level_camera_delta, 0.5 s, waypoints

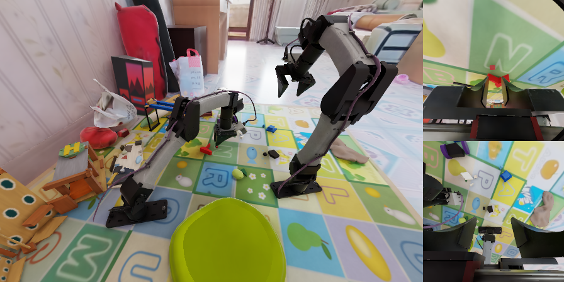R 340 256 648, -11 89 44, 98 3 19, 87. L 33 504 614, -2 100 -2, 18 -1 -98, 32. Camera 550, 0 63 78, 100 0 0

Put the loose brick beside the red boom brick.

R500500500500500500501 L501510507501499499501
